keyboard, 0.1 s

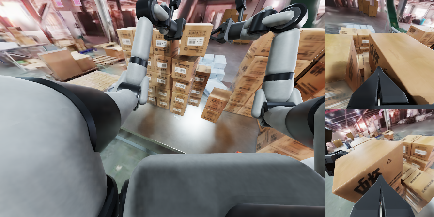R 237 62 573, -61 20 76, 78 28 55, 0. L 103 64 615, 66 30 68, 74 -16 -65, 0. Base. Camera 653, -1 70 71, 100 1 0

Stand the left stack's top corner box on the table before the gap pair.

R> d11 r1 s11 e1 L> d9 s7 e1 B 0 0 0.1
